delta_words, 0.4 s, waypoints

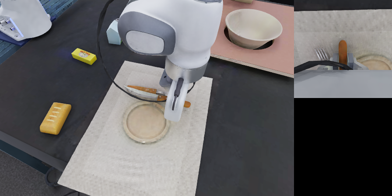R 79 438 302, 0 100 -1, -32 -1 -95, 15. Camera 481, -2 81 58, 100 2 0

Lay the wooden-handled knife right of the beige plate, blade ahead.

R left 34 up 29 near 16 cw 18 close 15
